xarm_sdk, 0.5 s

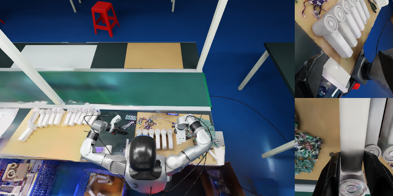R 243 -202 113, 1 -1 -100, -4 100 -1, 27. L 232 145 136, -3 -84 -54, -57 -44 70, 67. Camera -150 -32 1132, 55 4 -84, 3 -100 -2
right.set_servo_cartesian([243.4, -201.7, 113.3, -179.5, 0.4, -178.0])
right.set_gripper_position(275)
left.set_servo_cartesian([232.5, 145.1, 136.5, 127.9, -27.6, -21.7])
left.set_gripper_position(694)

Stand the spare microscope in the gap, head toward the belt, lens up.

right.set_servo_cartesian([240.4, -202.0, 92.5, -180.1, 0.2, -178.6])
right.set_gripper_position(1)
left.set_servo_cartesian([232.5, 145.2, 136.5, 127.9, -27.6, -21.7])
left.set_gripper_position(707)
